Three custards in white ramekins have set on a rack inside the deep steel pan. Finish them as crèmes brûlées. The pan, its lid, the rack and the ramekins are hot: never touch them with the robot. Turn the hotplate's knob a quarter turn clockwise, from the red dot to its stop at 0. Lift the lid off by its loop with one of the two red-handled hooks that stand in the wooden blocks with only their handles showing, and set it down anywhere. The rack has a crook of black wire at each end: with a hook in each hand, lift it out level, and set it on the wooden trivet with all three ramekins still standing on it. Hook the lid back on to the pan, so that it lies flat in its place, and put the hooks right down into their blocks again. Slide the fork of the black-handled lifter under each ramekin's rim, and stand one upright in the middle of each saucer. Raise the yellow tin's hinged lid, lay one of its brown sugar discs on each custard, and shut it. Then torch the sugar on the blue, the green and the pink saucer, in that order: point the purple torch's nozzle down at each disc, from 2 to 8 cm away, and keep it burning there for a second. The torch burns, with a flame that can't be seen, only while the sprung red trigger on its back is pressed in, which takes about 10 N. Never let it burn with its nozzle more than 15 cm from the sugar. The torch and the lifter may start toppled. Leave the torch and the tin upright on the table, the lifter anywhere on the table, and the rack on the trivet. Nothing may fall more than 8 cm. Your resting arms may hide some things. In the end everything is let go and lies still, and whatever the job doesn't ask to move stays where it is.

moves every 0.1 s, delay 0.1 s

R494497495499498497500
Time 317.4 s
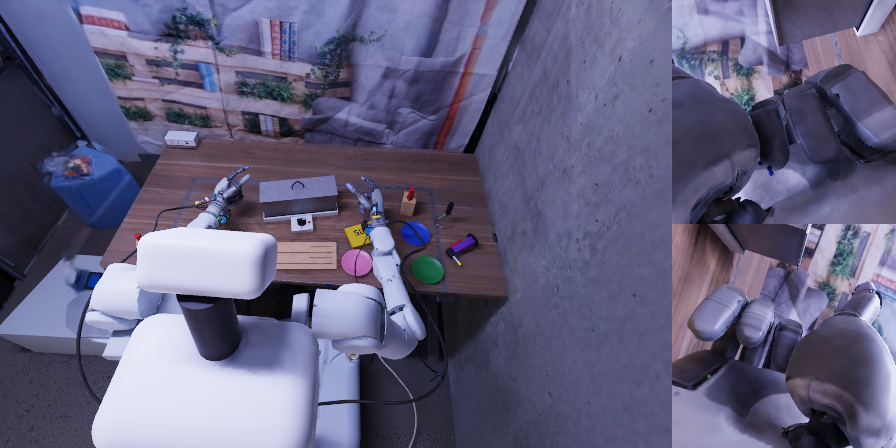C554 R519742478419494559449456426095e544718331 L421737484596491528479546586094e372719347

R487494490498497493500
R474491479496493484500
R463491470494490478500
R458491465493487473500
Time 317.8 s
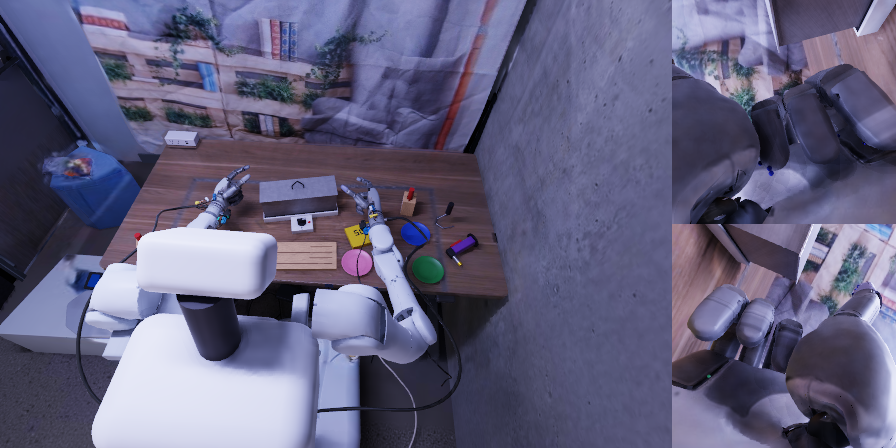C554 R513741474416509554447461425095e550715327 L421737484596491528479546586094e372719347

R456494465492486471500
R457495466491485469500
R457494468491485469500
R458491470492485469500
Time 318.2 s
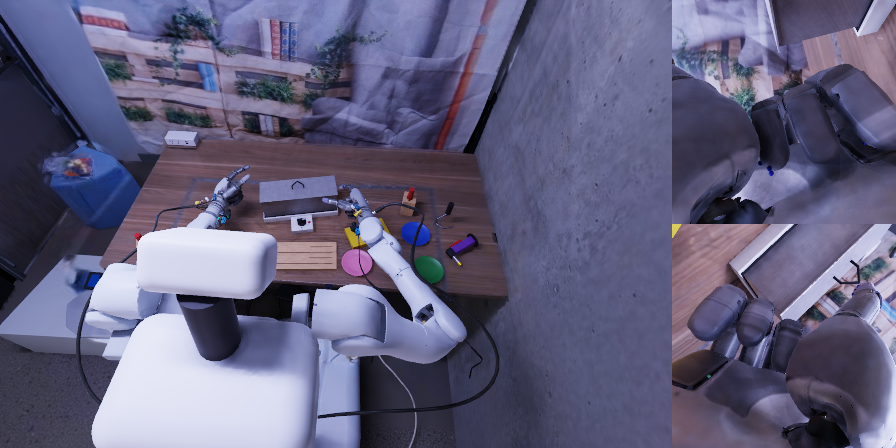C554 R498741460421551534447472420095e563704326 L421737484596491528479546586094e372719347

R457491470493484470500
R457493471493484470500
R458496472492485470500
R465509478493487474500
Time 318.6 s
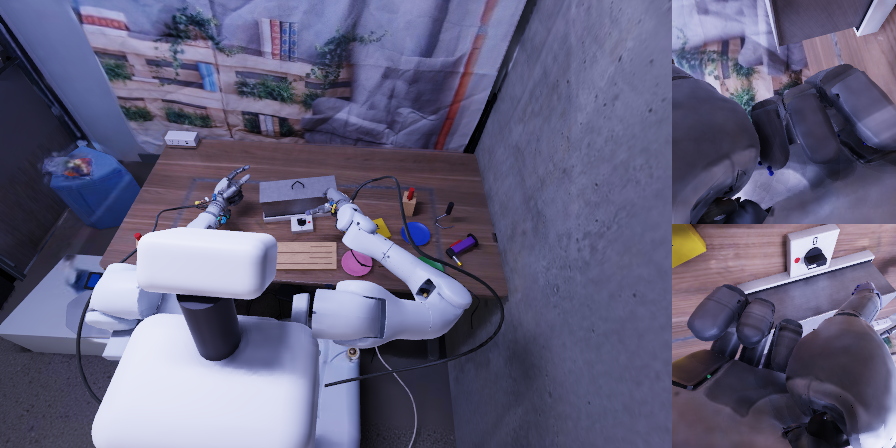C554 R484741448446583512453483413095e566695341 L421737484596491528479546586094e372719347

R472521485495488478500
R486528491496492485500
R495526497497495490500
R501515500498498495500
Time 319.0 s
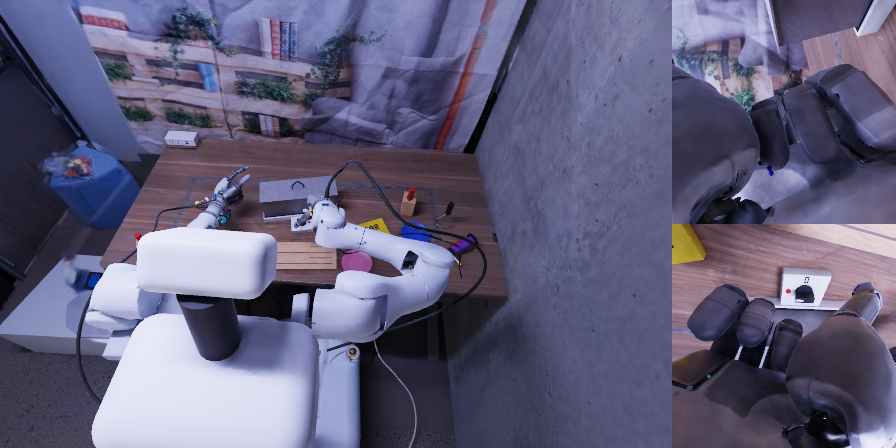C554 R475748443469595500462487409095e560689358 L421737484596491528479546586094e372719347

R501506500
hold
hold
hold
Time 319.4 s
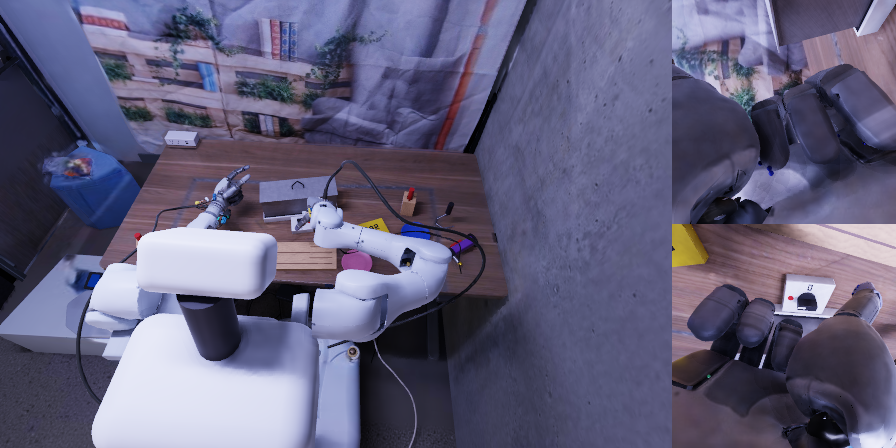C554 R475751443471596499462487408095e558688360 L421737484596491528479546586094e372719347

R496508504
R492516507
R486526509
R484533510
R488532506
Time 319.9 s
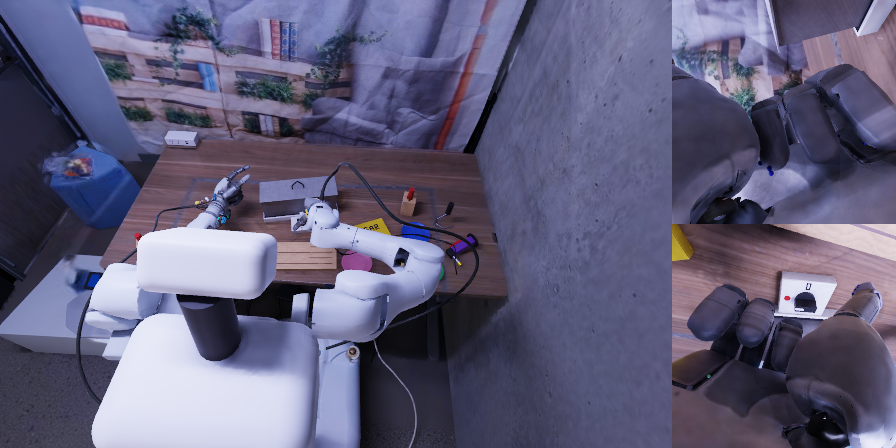C554 R472757447471596499462488408095e555691361 L421737484596491528479546586094e372719347

R494528502
R499521500
R499517498
R500509496
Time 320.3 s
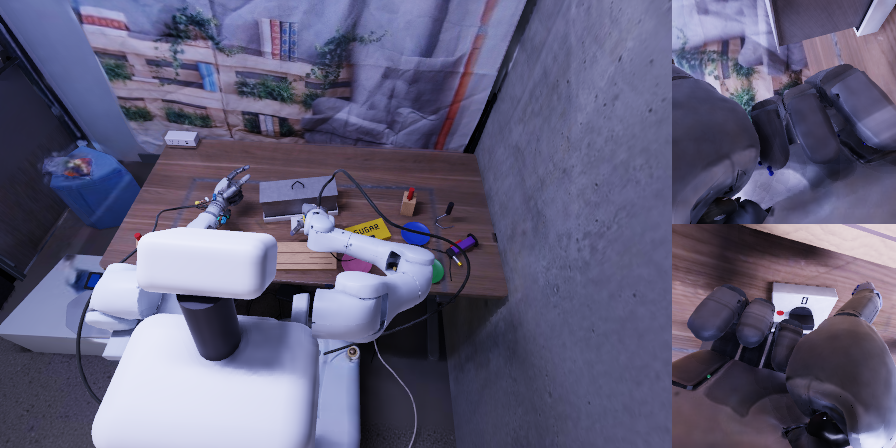C554 R470767448472596499462487408095e551695361 L421737484596491528479546586094e372719347

R500504494
R502501492
R504501491
R504501490
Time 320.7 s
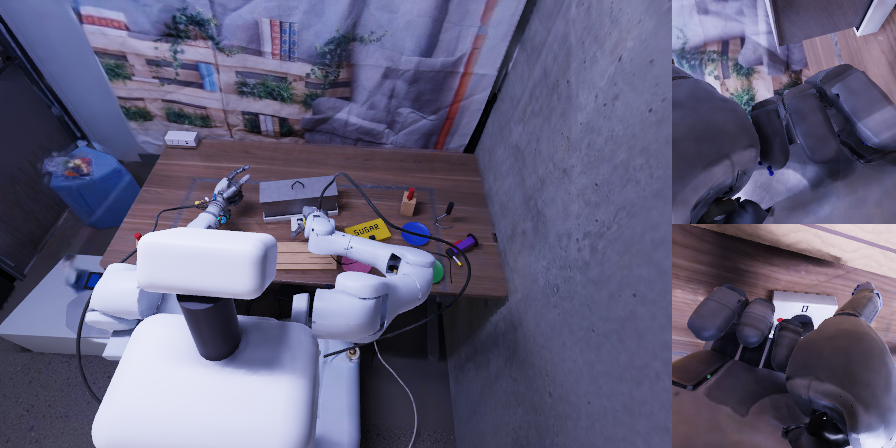C554 R470768446472596498462487408095e551696360 L421737484596491528479546586094e372719347

R503501490
R501500489
R499500489
R496500491
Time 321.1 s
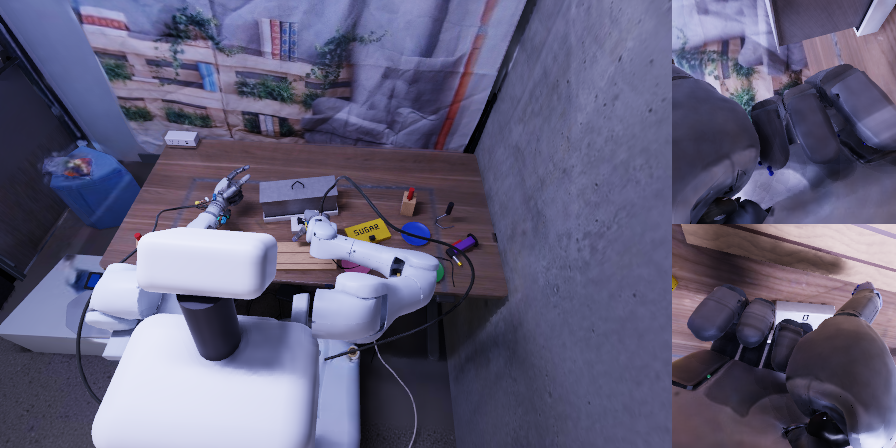C554 R472768443472596498462487408095e553696358 L421737484596491528479546586094e372719347

R493500492
R493500494
R492500496
R493500497
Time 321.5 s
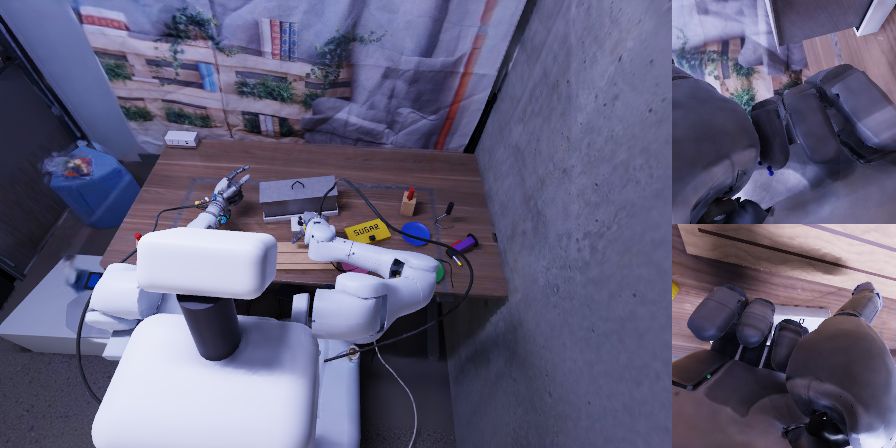C554 R471768441472596499462488408095e553697358 L421737484596491528479546586094e372719347

R495500498
R497500499
R498500499
R498500499
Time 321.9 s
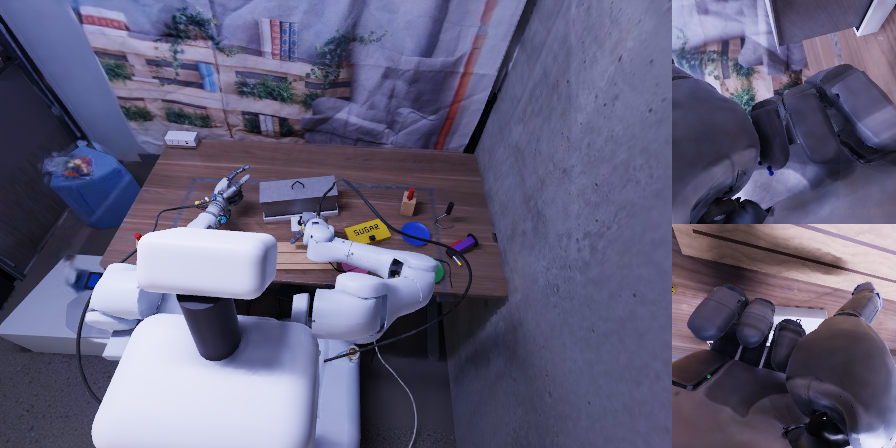C554 R470768441472596499462487408095e552697358 L421737484596491528479546586094e372719347

R498500499
R498500499
R498500499
R498500499
R498500499
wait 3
R498500499
R497500499
R496500499
R496500499
R496500499
R496500499
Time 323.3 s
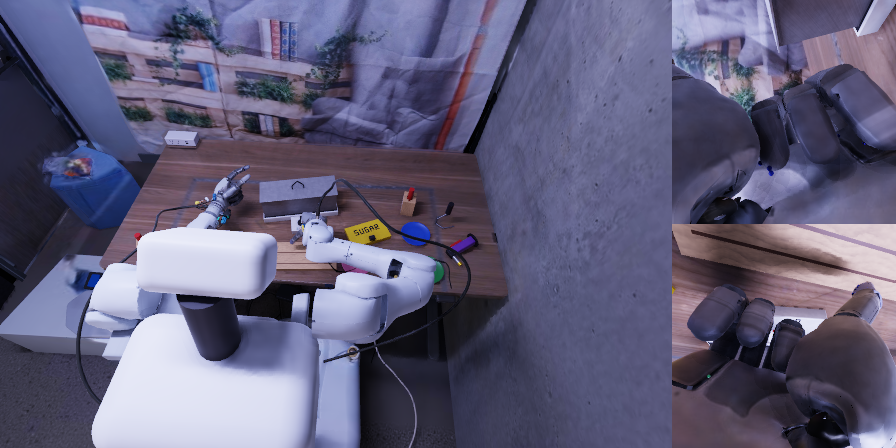C554 R470768441472596499461488409095e552698358 L421737484596491528479546586094e372718347

R496500499
R496499499
R496499499
R497500499
R497500499
R496499499
R499499500 L492500494501502505500
R502498500 L483500489501503510500
R506491499 L463501477503506520491
R510484498 L450501467504509527491
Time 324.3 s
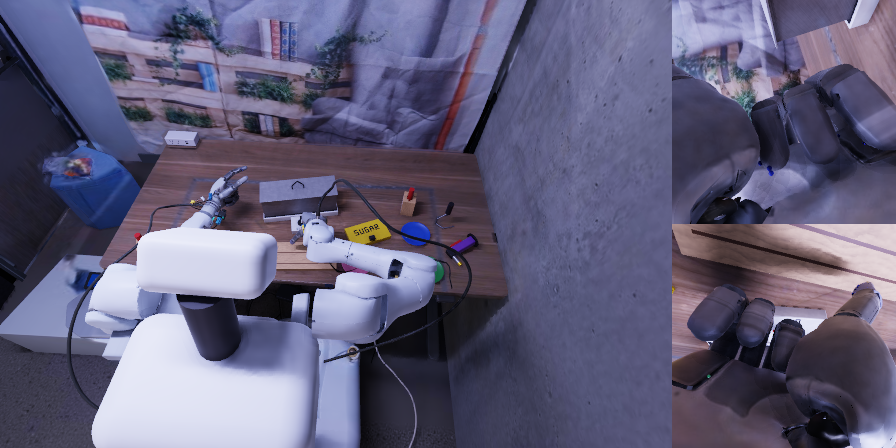C554 R470768440472596498462487408095e553697358 L418737481597500524478543588092e366716345

R517472501 L438502462504510532490
R524464503502500499500 L437501461504510534494
R538460512503500497492 L440501462505510534490
R549461517503499496492 L444501462505511534493
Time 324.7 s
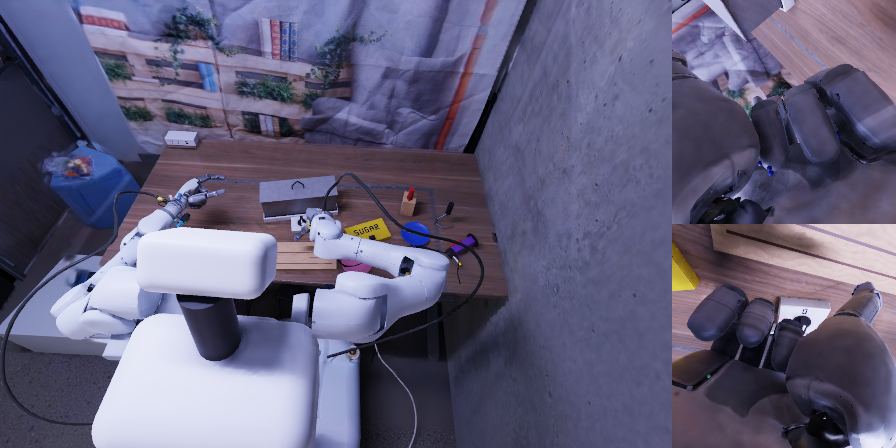C554 R476759439472596498464487408093e560691356 L396737467591540513475526593077e346701337

R559461523504499496490 L451502466504512535490
R561462524504499496494 L456501470504512535494
R562464524503500496492 L459500472504512535491
R562464525503500495495 L460501472504511535493e486455485
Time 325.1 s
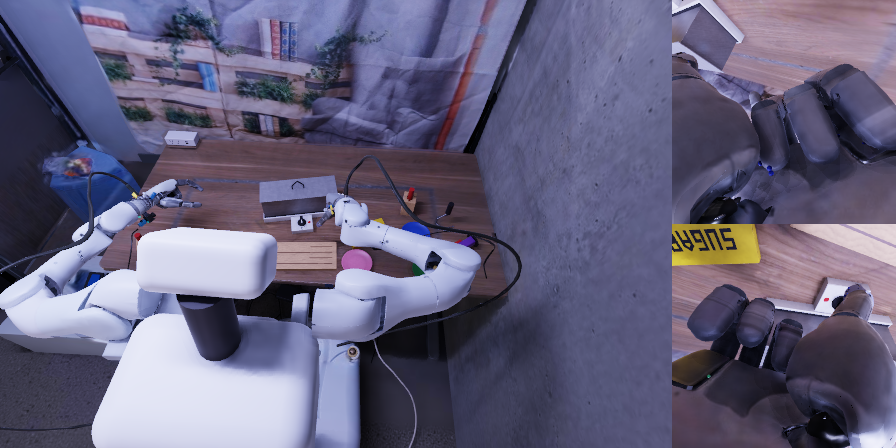C554 R496746445476597500467492406079e571677350 L377737455564577505482509598062e334682332

R566470526504500495489 L456504467504511531492e492472478
R567476526504500494492 L451504464503509526495
R570488524504500494488 L444508461502507524493
R569494525504499494492 L442508460503506522500e501510465
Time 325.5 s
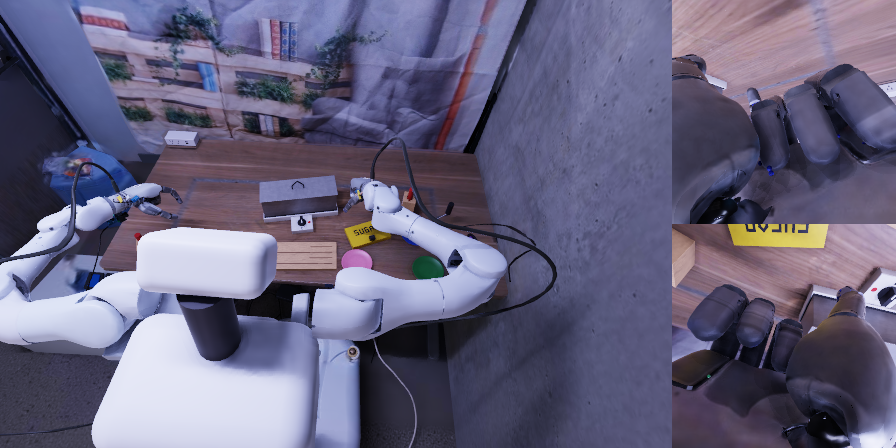C554 R518736453483598503470497405063e578666342 L359738443526597503497498600050e331670324

R572500524503500495491 L442508460503505520495e503514467
R572503523502500496495 L443504463504504518500
R573504523502501496494 L458500474503503513500
R574503524502502496500 L471501482502502508500
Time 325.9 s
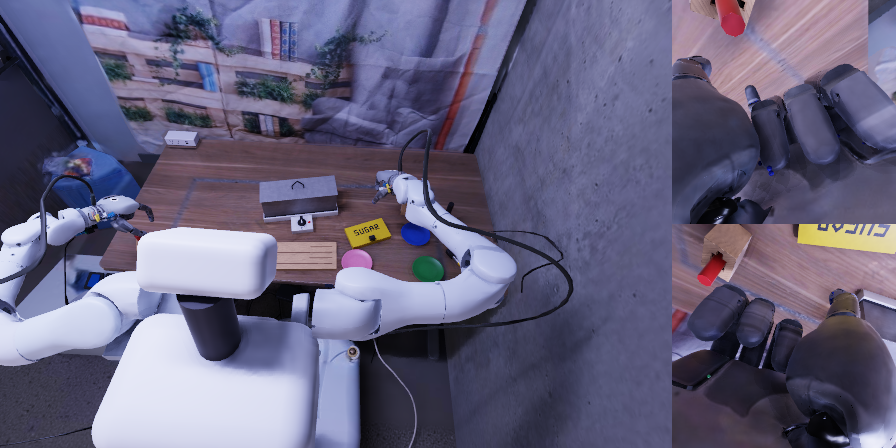C554 R542737461488599506473503404049e580663338 L338742428498600506507494600043e331673313

R571503523502501497495 L487500491501502504500
R567503522502501497500 L495500496
R553500518502502498500
R538498513
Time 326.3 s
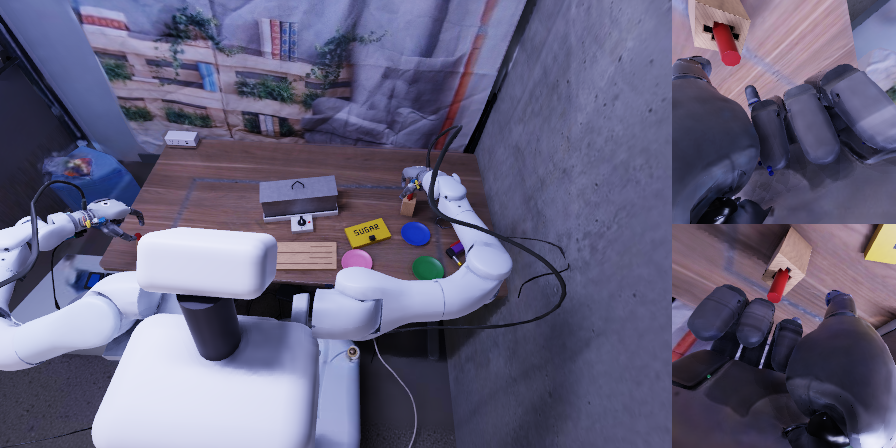C554 R566740469492599508474505403043e578665341 L333742424492599507509493599043e331673311

R520496508
R511495505
R505495503
R505496502
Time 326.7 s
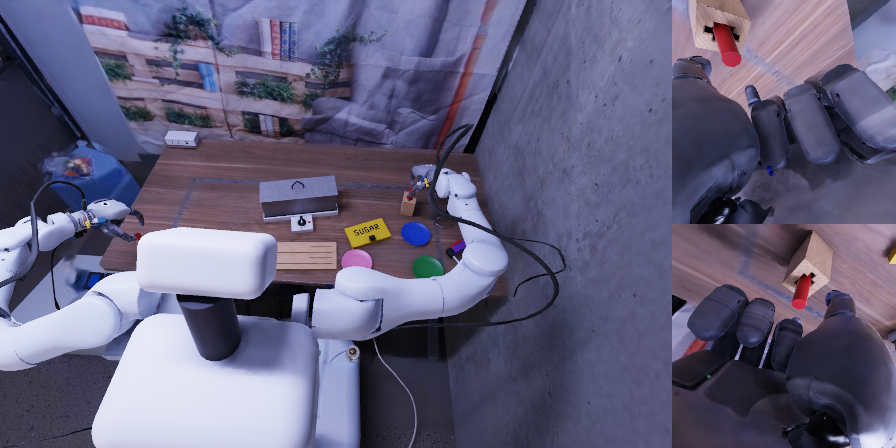C554 R572740471492599508474506404043e577666344 L333742424492599507509493599043e331673311

R505496502
R504496501
R503496501
R503497501e500504499
R503497501e499504499
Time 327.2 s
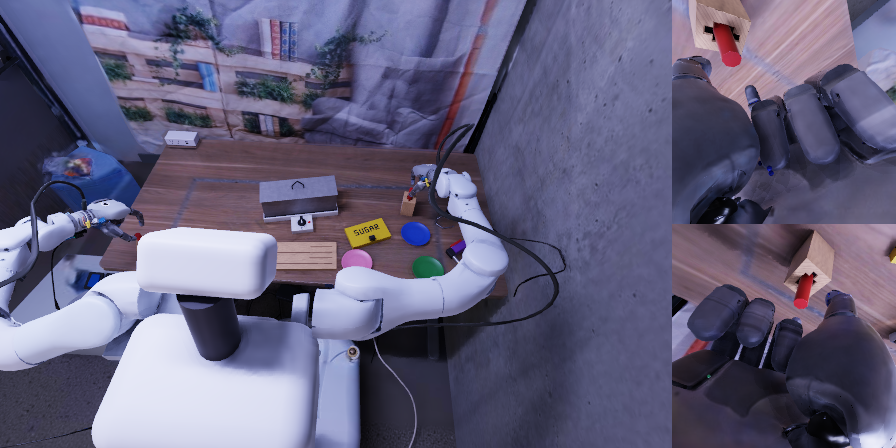C554 R573739471493599509473506404043e577666344 L333742424492599507509493599043e331673311

R502499501
R502500500
R503500500
R503500500
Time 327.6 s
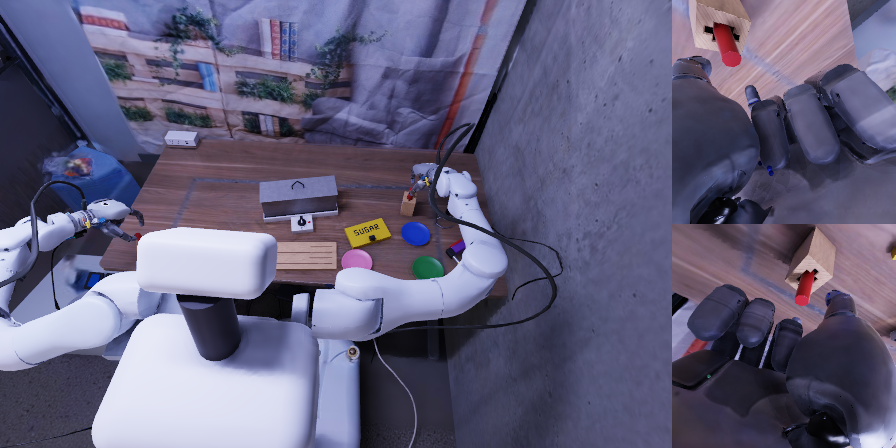C554 R573739471492599509473507404043e577667343 L333742424492599507509493599043e331673311

R503500500
R503500500
R503499499
R502499499
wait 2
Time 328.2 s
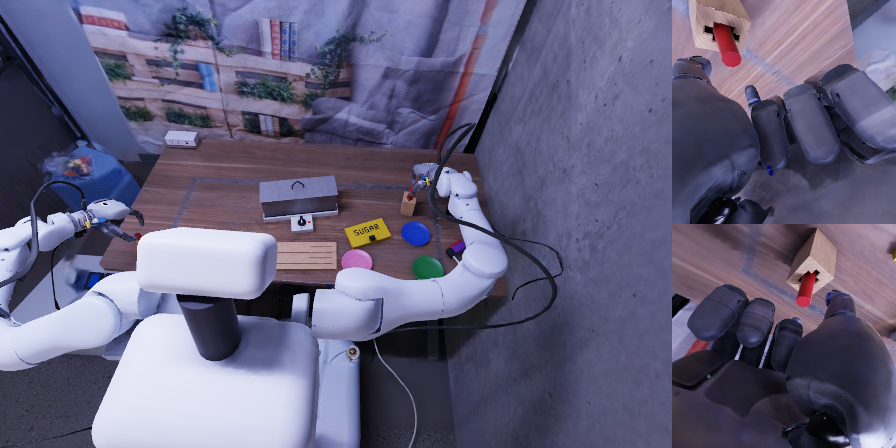C554 R573739471493599509473507404043e577667344 L333742424492599507509493599043e331673311

hold
R502500504 L498503500500503500500
R503500509 L496506499500506500500
R503505514500501499500 L495513499499508501500
R504509515 L495518500499509501500
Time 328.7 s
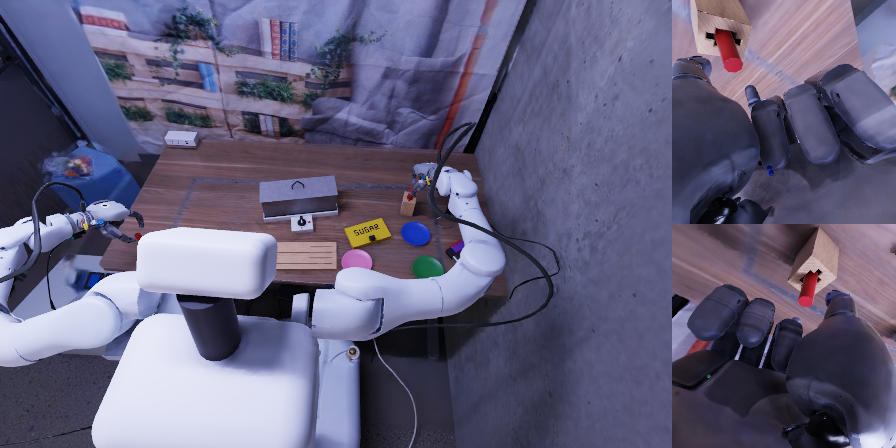C554 R574739473493599509473507404043e576668346 L332744424493599508515493599043e331672314

R501519510 L496521501499506500495
R501524506 L496521502500502500495e503515515
R499527503500501500495 L498515502e504518507
R499529501499501500495 L502508505
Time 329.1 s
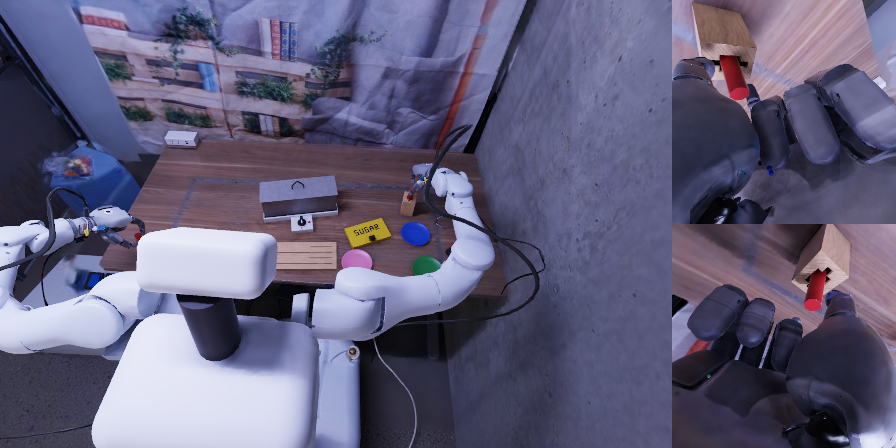C554 R574746477493599510472508404041e573671350 L330752423492599507521494598038e331673321

R499523500 L502501505
R500515500 L501501502
R500507500500500500474 L500500501500500500472
R500504499500500500474 L500500501500500500472e501505502
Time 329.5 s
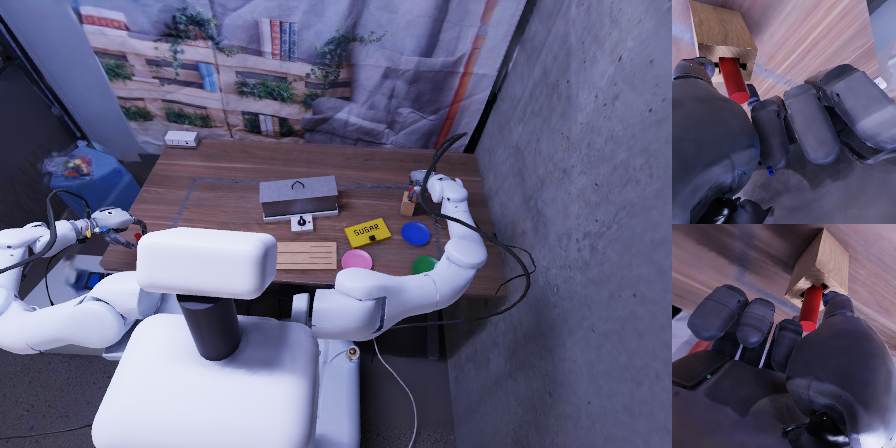C554 R574753478493599509471507404028e571674353 L330753424493599508521493597028e332676322

R500502499500500500491 L500500501500500500492e501505501
R500502499500500500495 L500499502
R500502499500500500495
R500502499500500500495
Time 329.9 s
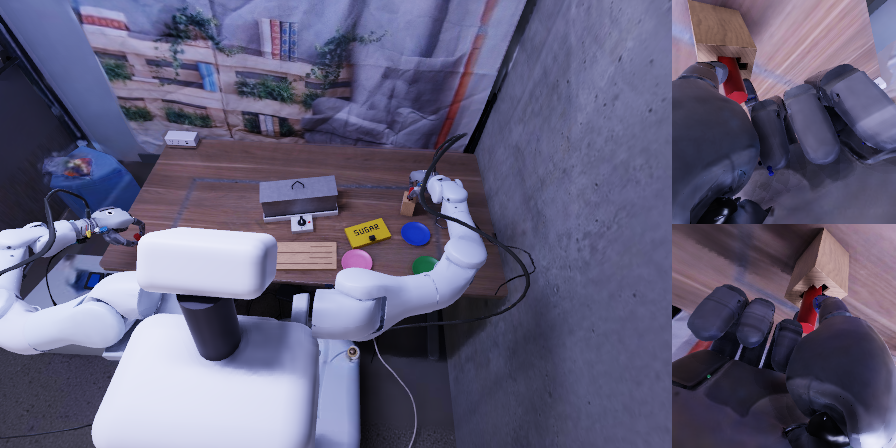C554 R574753478493599509471507404017e571675353 L330753424493599508521493598016e332677322

R500502499500500500504
R500502499
R500502499
R500502499
R500502499
R500502499
R500502499
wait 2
R500500499 L500497500
R500499500501501499500 L500494501501499500500
R500490500503502499500 L500479501
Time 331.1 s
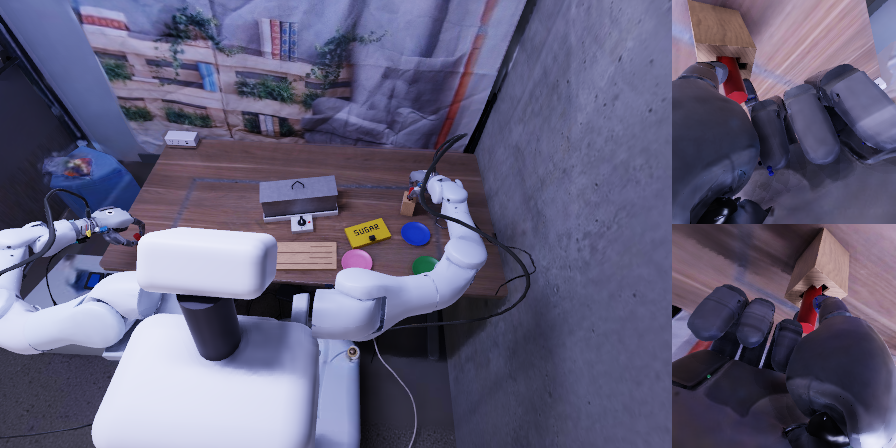C554 R574753478493599510471508405017e571674352 L330753424493599508521493598016e332676322

R499482500503502499500 L500467500502498500500
R499469502 L500457501e498492488
R498460504 L499455500
R499454505 L499461500
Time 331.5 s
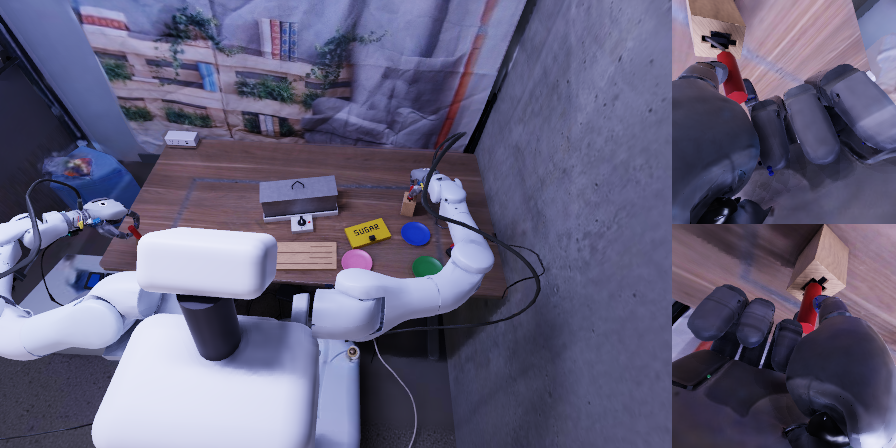C554 R574748476495599511469509405017e574672348 L330740424493599509519492598016e331674318

R500452506 L499469500
R500460505 L499484499
R500468505 L499494500
R499481503
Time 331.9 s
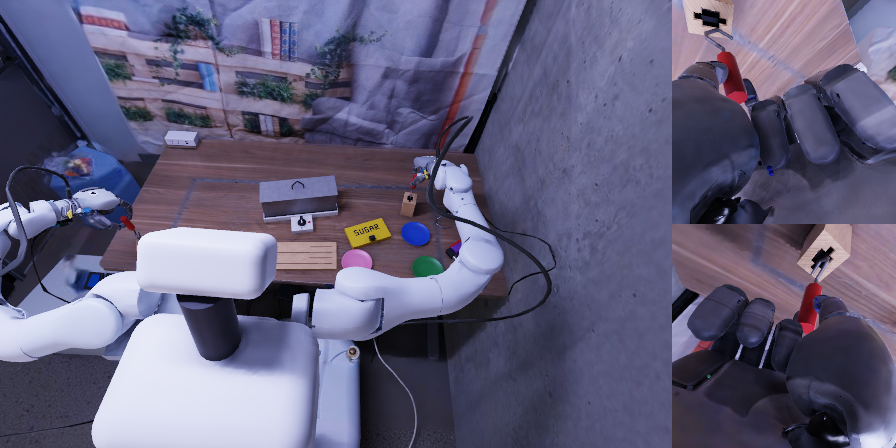C554 R574734477495599511469509405017e576667346 L330730424493599510519491598016e331671316

R499489503
R500493503
R500494503
R500494503
R500494503
R500494503
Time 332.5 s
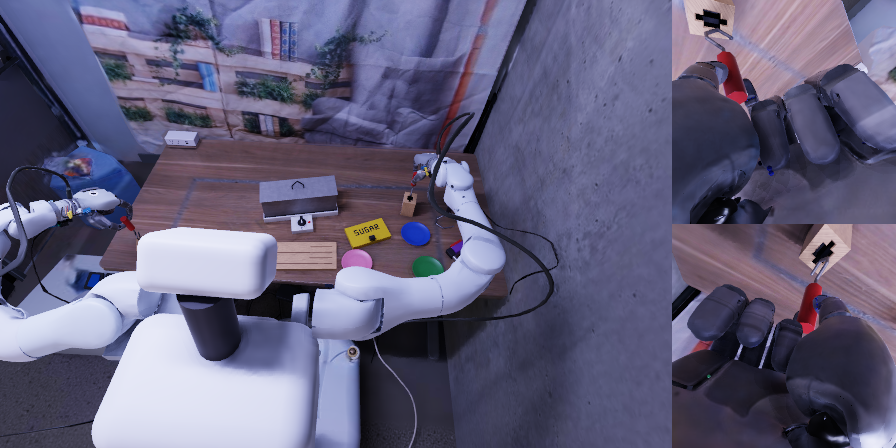C554 R574732477495599512469510405017e576666346 L330730424493599510519492598016e331671316

R500495502
R500497501
hold
hold
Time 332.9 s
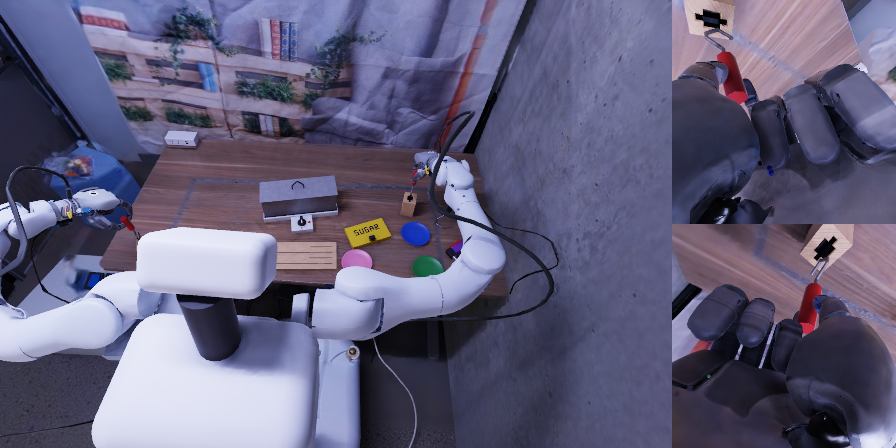C554 R574730478495599513469510405017e576666346 L330730424493599510519492598016e331671316

L509499503
L518497506500501500500
L539493512500503499500
L553491517499503500500
L563490520499504500500
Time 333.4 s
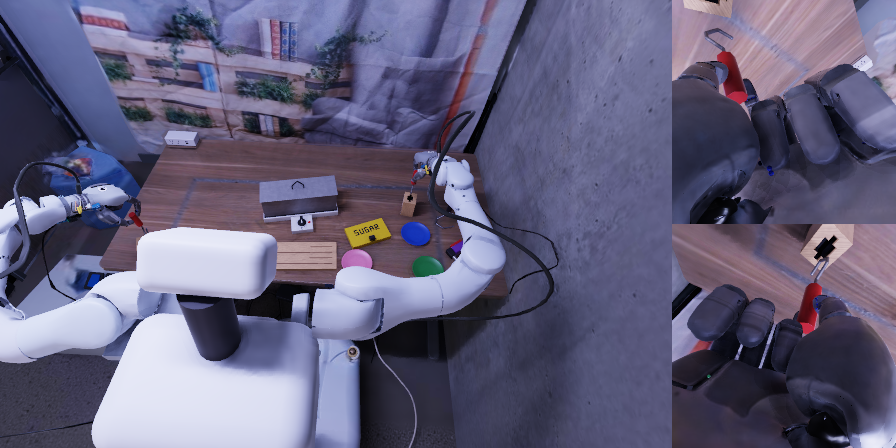C554 R574730478495599513469510405017e576666346 L340728428493599510520492598016e331671316

L566491520499504500500e501505509
L567491520499504500500e501505514
L568488522500504500500
L567488522500505500500
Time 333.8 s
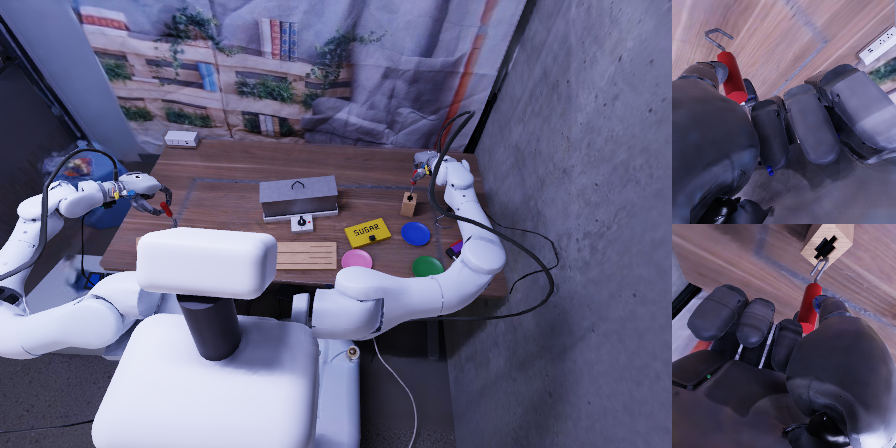C554 R574730478495599513469511405017e576666346 L364724436494599508524493597016e331671320

L567490521500505501500
L566495521500505501500e501486536
L566497520499506501500e503475542
L565498521499505501500
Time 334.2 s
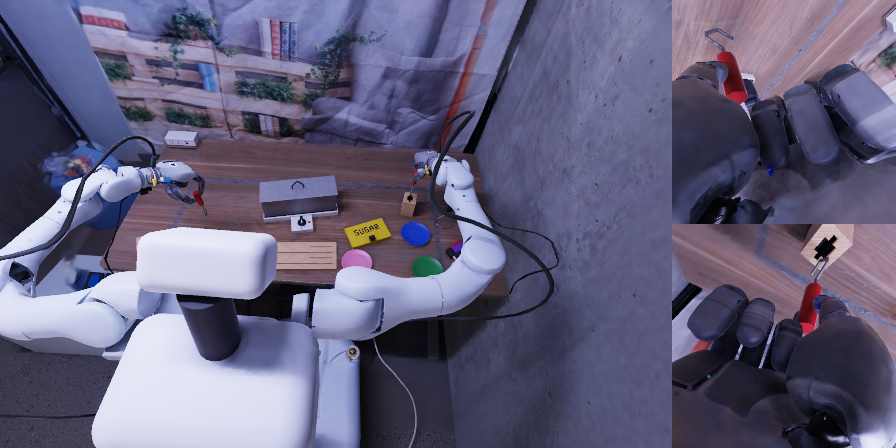C554 R574730478495599513469511405017e576666346 L390721444495600508529494596016e331666331

L561496524501505502500
L567496526500504501500e519555551
L583492531501505499500e531569560
L600487532502506497500e543565569
